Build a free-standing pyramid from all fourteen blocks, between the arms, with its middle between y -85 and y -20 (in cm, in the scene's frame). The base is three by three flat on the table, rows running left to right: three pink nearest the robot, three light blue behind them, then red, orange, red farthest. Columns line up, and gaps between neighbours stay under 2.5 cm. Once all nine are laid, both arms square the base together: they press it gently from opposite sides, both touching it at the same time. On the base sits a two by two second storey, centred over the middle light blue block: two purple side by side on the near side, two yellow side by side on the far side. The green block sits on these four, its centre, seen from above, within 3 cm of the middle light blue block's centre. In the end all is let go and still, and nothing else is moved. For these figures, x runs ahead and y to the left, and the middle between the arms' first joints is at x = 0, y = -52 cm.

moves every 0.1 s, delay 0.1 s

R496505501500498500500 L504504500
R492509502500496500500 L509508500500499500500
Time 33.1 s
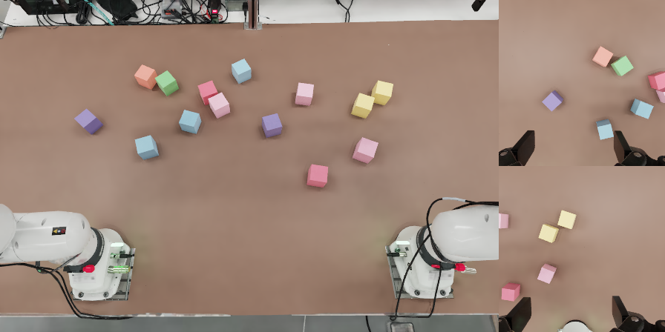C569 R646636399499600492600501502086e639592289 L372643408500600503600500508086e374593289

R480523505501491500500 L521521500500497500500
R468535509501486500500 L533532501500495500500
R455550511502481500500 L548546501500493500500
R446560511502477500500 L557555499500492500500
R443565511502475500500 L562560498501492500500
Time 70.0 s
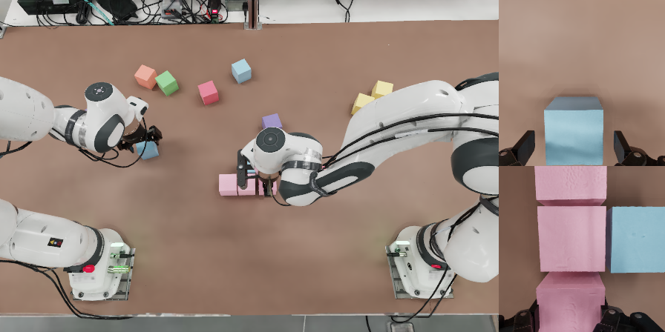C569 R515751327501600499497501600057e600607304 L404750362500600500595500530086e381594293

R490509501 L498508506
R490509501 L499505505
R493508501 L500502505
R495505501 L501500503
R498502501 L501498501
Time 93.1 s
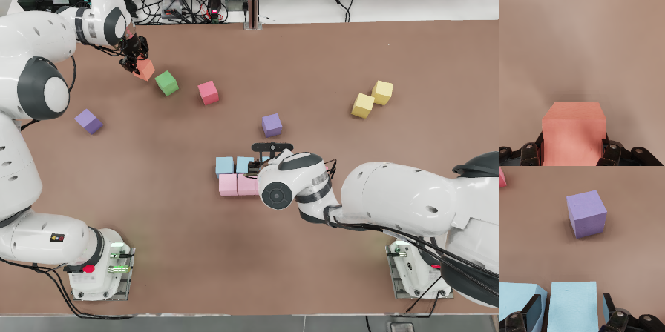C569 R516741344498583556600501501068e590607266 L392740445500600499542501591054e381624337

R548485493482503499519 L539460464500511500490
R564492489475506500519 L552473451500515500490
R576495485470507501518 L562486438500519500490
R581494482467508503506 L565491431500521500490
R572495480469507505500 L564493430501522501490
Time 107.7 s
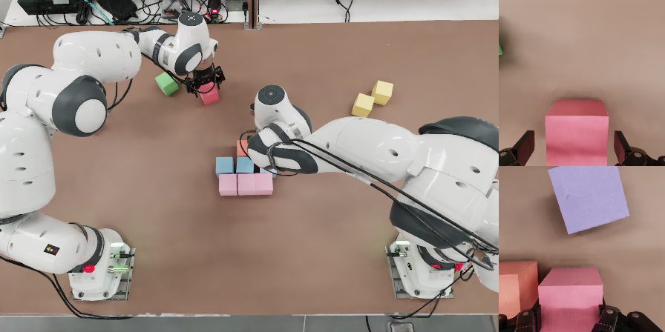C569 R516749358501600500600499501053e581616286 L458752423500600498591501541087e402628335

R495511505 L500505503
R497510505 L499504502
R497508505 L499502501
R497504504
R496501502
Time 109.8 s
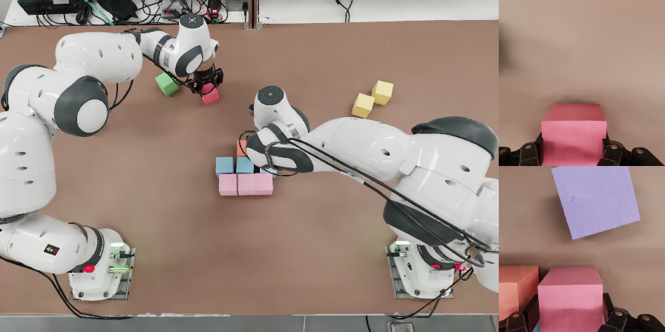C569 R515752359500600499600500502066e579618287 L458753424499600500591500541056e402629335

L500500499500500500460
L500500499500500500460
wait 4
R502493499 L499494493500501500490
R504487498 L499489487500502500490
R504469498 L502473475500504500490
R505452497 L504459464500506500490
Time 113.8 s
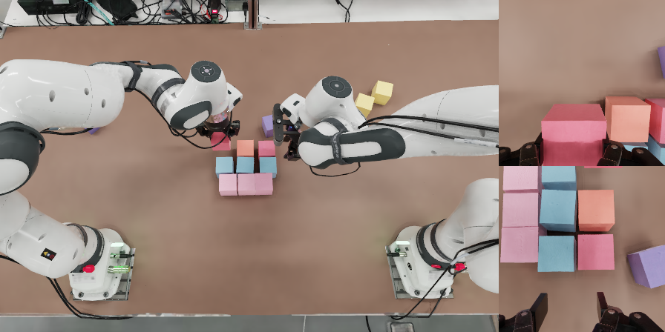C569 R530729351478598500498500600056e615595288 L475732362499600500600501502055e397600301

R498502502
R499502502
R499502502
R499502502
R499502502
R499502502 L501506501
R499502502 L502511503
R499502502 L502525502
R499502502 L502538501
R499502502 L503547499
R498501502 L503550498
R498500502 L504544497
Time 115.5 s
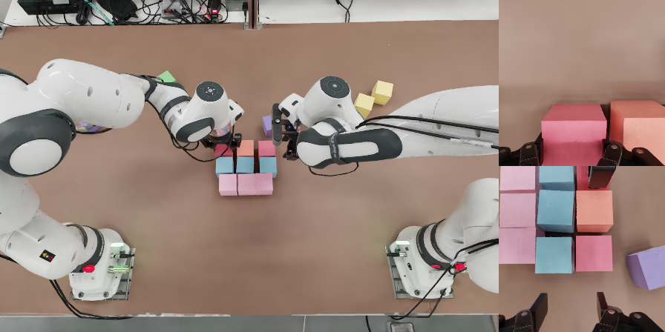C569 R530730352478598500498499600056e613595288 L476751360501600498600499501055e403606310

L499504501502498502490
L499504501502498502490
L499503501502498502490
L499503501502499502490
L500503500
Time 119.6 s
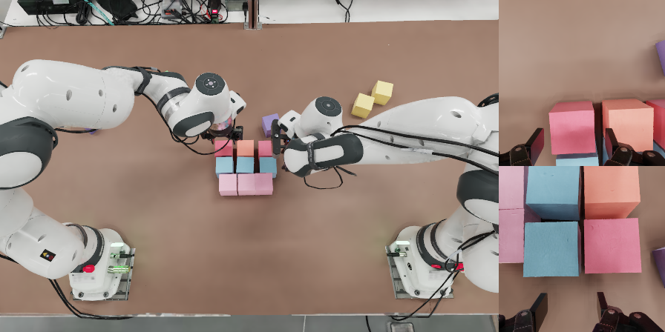C569 R530750349478598498499502600056e600602292 L477739362500600504600500493069e400602304

R499519510 L478496483503541499487
R499512510 L475495484505545498500
R500509509 L473493484506547497500
R501509509 L472492484507547496500
R502510508 L472492483506547496500
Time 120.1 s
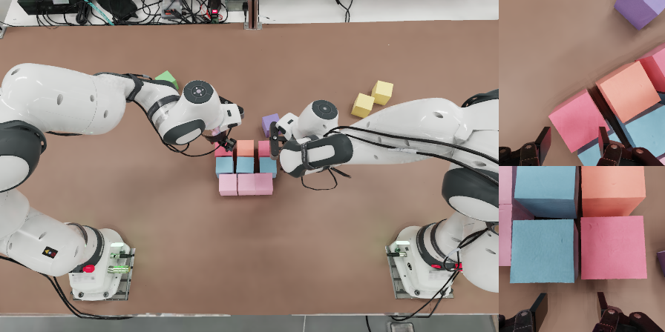C569 R530753350478598498499502600056e597605294 L473740359505600506583499444055e396600301

R502510507 L472492483505547495500
R502510507 L473492484505546495500
R501508505 L473493485505545495500
R500505503 L474494486504540495500
R499502501 L476496487504536496500
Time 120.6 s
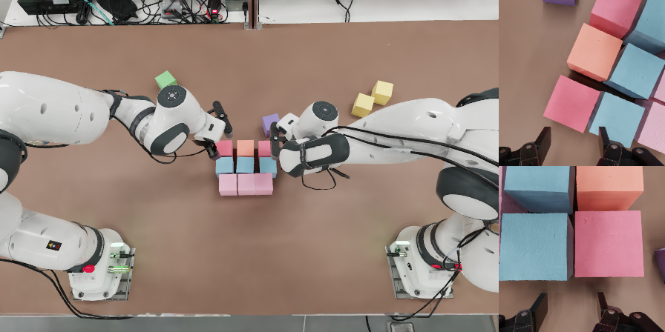C569 R530755351479598499498500600056e595606295 L468739355516599505541498409055e392597297

L479507490504528497500
R499497499 L482518491503522498500
R500497499 L486530492502514498500
R501498499 L491540493501508498500
R501498499 L495542494500504498500
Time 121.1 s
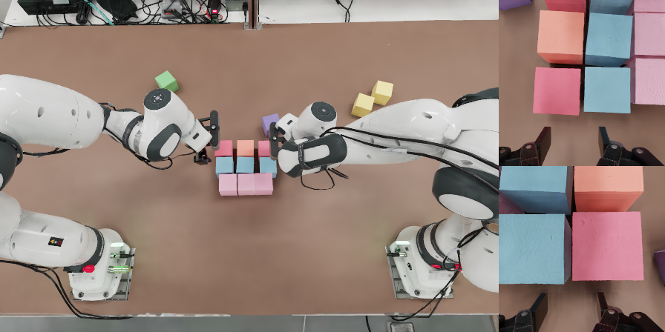C569 R530756352479598500498500600056e594607295 L463743353521598502505501400055e391597297

R501498499 L496541496499503499500
R501498499 L496532497
R501498499 L497523499
R501498499 L499512500
R501498499 L500505501
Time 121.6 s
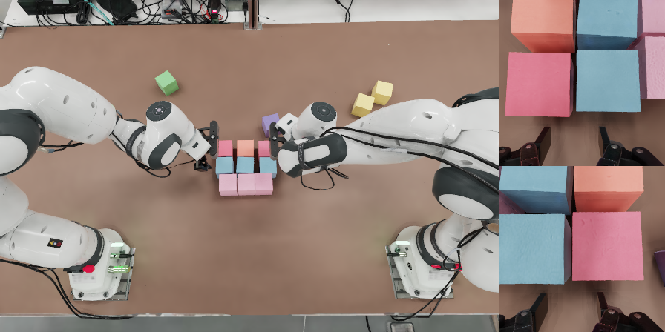C569 R530756352479598500498500600056e594607295 L462755351522597500503499400055e393602308

R501498499 L500502501
R501498499 L499501501
R501498499 L498502501
R501498499 L498502501
R501498499 L498501501
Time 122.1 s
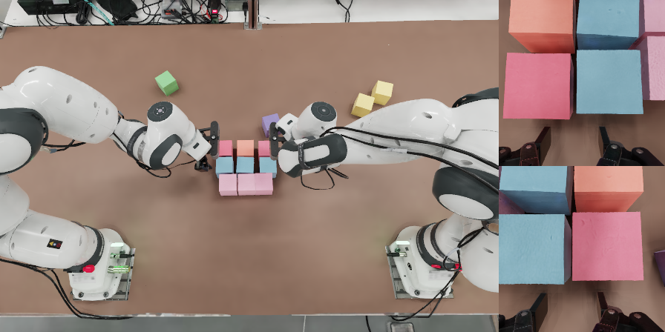C569 R530756352479598500498500600056e594607295 L462756351522597500503500400055e394602308

R502499499
R502499499
R502500498
R502500498
R502500498
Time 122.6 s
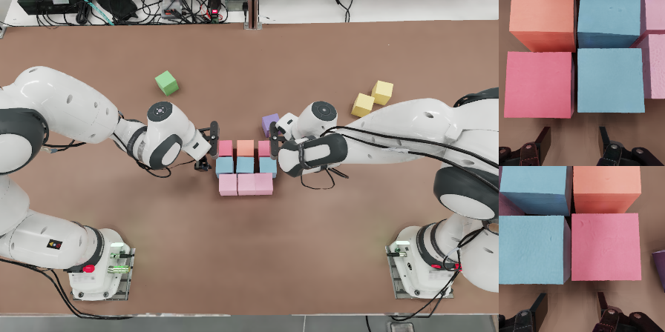C569 R530756352478598500498500600056e595606295 L462756352522598500502500400055e394602308

hold
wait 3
R498500500 L502501499
R496501500 L504501499
R492501500 L508502500
R488502500 L511502500
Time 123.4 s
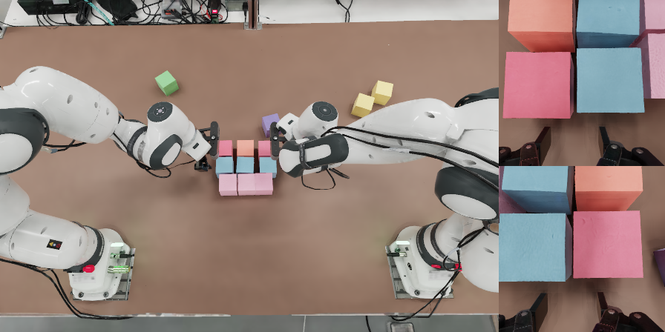C569 R530756352479598500498500600056e595606295 L462756351522597500502500400055e394602309

R484502500500501500500 L515502501
R481502501 L517501501
R479503501 L518501501499497500500
R479504502 L518500501499496500500
R479506502 L517500501499496500500
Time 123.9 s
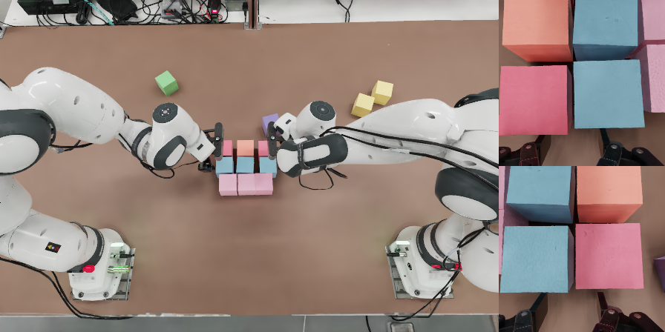C569 R527754351477597499498500600056e595606295 L465757351522597501500501400055e396603309

R480508503 L516499501499497501500
R482510504 L515499501499497501500
R483511505501501497500 L513499501499497501500
R486512506501501497500 L511499500499497501500
R488512506501501497500 L508499500498497501500
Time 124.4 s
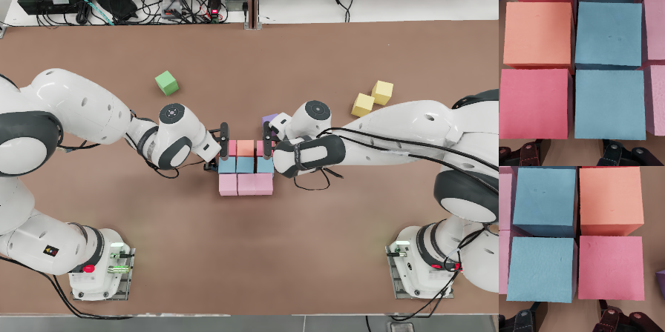C569 R523753350476597498499501600056e594606294 L470757352522597502501501400055e399604309

R490512507501500497500 L506499500498497501500
R492511507502500497500 L504499499498498501500
R492511507502500497500 L504499499498498501500
R493511506502500497500 L504499499498498501500
R494510506 L504499499498498501500
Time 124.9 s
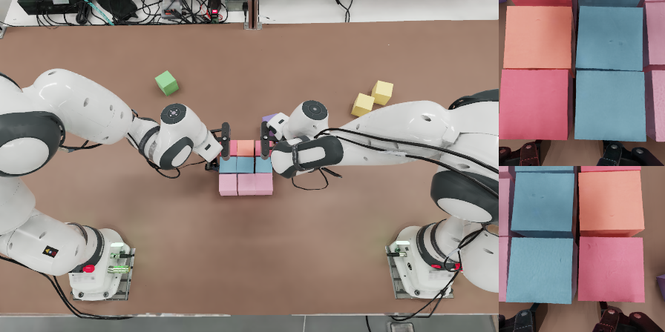C569 R522754350477597498499502600056e593607294 L471757352523597502501501400055e399605310

R496508505 L503499499
R498505504 L502499499
R499501503
R500498501
R500496500
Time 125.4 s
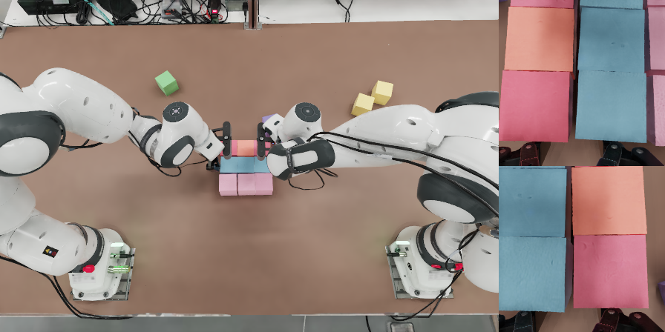C569 R520757351479598500499500600056e590610295 L471757352522598500503500400055e400605310

R501496499
R501496499
R501497499
R501497499
R501497499
R501497499
R501497499
R506497499 L496500500
R511497498 L491500500
R516496498 L486497500
R520494498 L481495500
R524490500 L480490497
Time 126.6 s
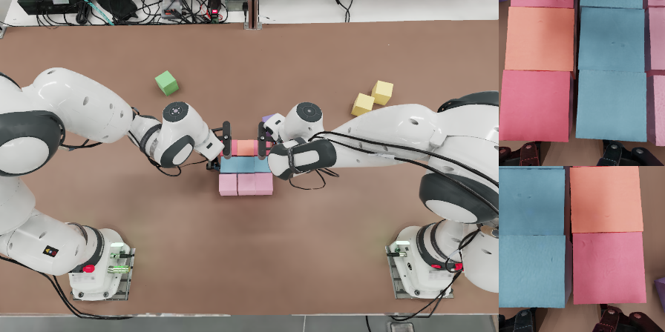C569 R521756352479598501500499600056e591609294 L471757352522598500504499400055e399604310

R527486502 L479484495
R536472511499500499500 L481466495
R544460518499501498500 L482450495
R556451527498503497500 L484441497
R564447531497505497500 L484439498503501502500
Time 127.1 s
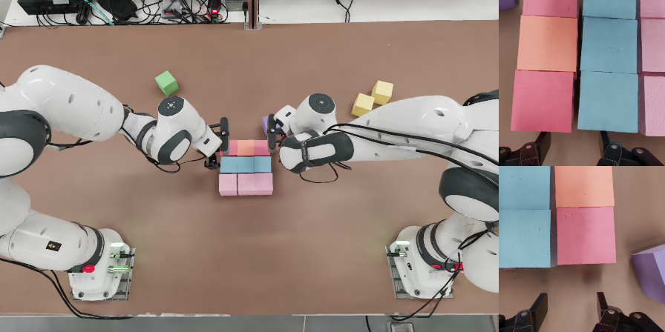C569 R530749358481598503501498600056e598604294 L471750352523597498504497400055e395602307

R569453533497505497500 L494449505503499503500
R571461535497506497500 L505460511502498504500
R572475535497506497531 L525476522501495505531
R571486537497506497531 L543488533500493506531
R570495538497505496530 L560497541499491507530
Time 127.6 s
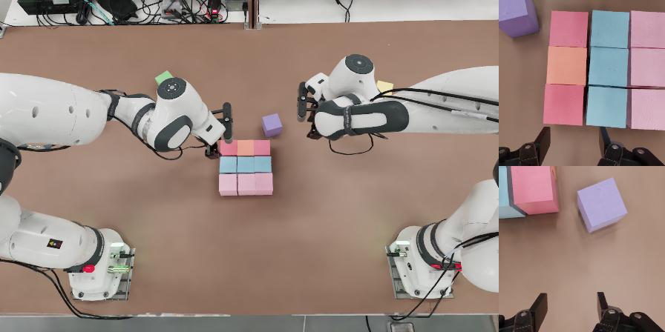C569 R553733373485599503508498600056e615596293 L473734355520598502506501400056e392596294

R570499539498504496518 L571506547497490507516
R569501541498503496506 L577514551495490507500
R568500543498503496500 L579519553495490508500
R567500546498502495500 L576523552495491507500
R567501549498502495500 L572525549496491507500
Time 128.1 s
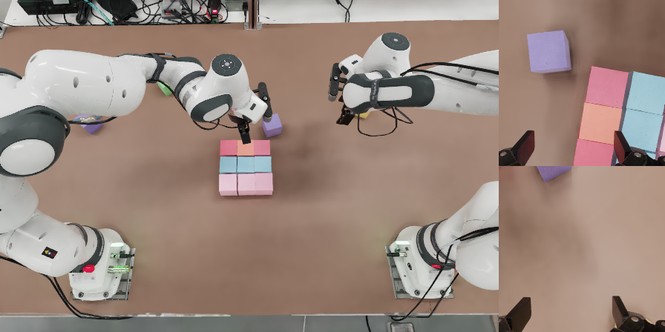C569 R580731387489599503518500598086e621595297 L495730369509600504518502402087e402606310

R567505552498502494500 L561525542497493506500
R568508553498503494500 L552523537498494505500
R568513553498503493500 L539517528498496504500
R567517553497503494500 L528511521499497502500
R560521550497503495500 L518504514
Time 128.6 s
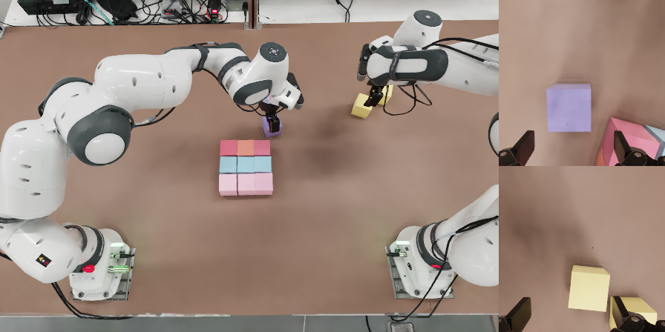C569 R609730405495600503525499597086e622598304 L517739384501600500528500404087e421629323

R554525547497503496500 L510500509
R542526541497502498500 L504498505
R532526535497501499500 L502497503
R519522527 L501498502
R510518521
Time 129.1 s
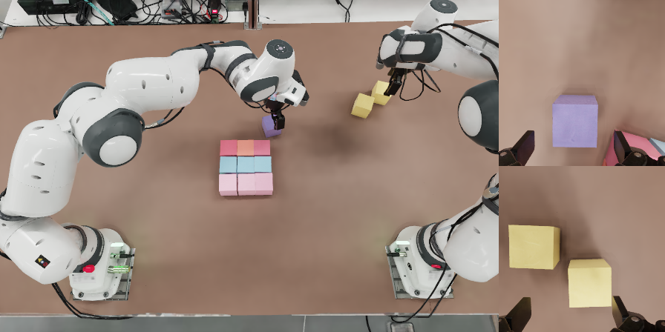C569 R630735419502600501531498595086e619605316 L520740386500600500529500404087e424635325

R501514514498498502500
R496511509498498503500
R494509507499498503500
R494509505499498503500
R495509505499498503500
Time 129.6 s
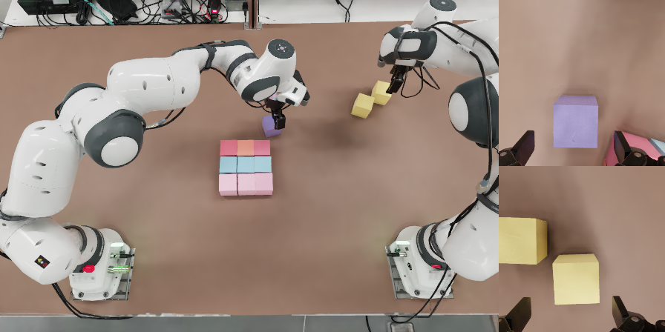C569 R632737422503600501531498595086e617608320 L520740387500600501529501404087e424635325

R495509505499499503500
R496508505499499503500
R499507504
R500504503
R500501502
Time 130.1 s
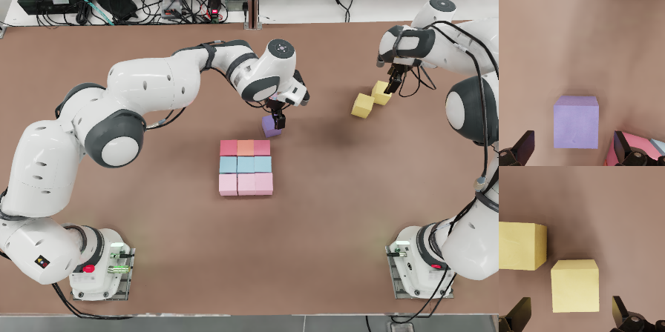C569 R631739422501600500530500595086e617609321 L520740387500600501529501404087e424635325

hold
R498498499
R499498498
R499499498
R500499498
R500499498
R500499498
R500499498
R500499498
R500499498 L501505500
R500499498 L502511502
R500499498 L502523502
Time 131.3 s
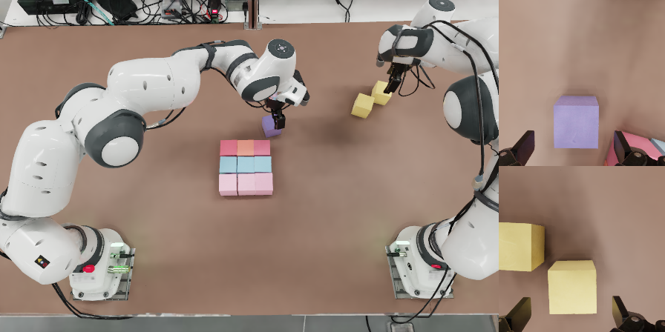C569 R631739423500600500530500595086e617610322 L520740387500600501529501404087e425636325

R500499498 L503534502
R500499498 L504537502
R500499498 L506536503
R500498498 L506527502
R500498498 L505518502
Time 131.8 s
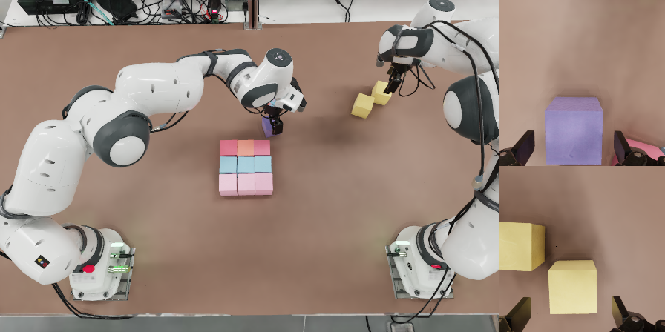C569 R631740423500600500530500595086e617610322 L519751386499600498529499404087e426640326

R499498499 L505509502
L505503503
L504501503503501499460
L504501503502501499460
L504501503502501500460
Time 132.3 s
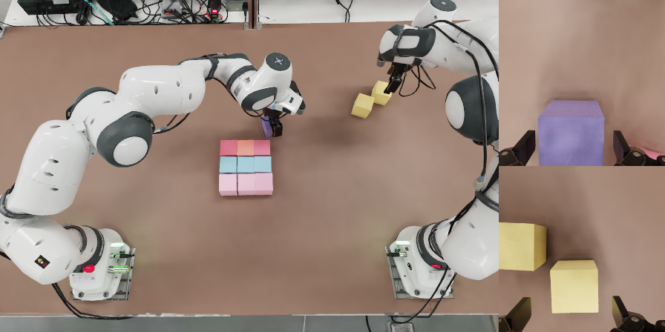C569 R631739423500600500530500595086e617609322 L519754386499600498529498404085e426641327

L504501503502501500460
L503502503502501500460
L503502502502501500460
L502502503502500500460
L501502502
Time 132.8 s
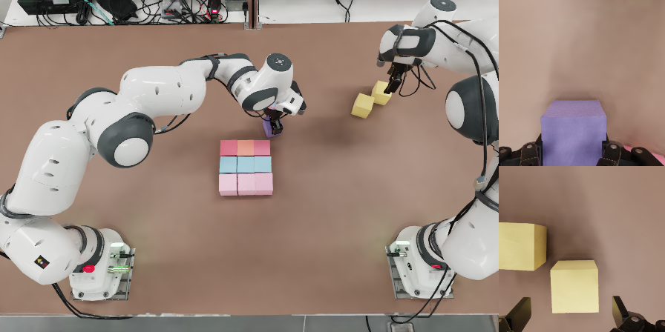C569 R631739423500600500530500595086e617609322 L520754386500600499528499404054e427642327

L500502502
L500501502
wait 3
L498494499
L496487497
L496469497
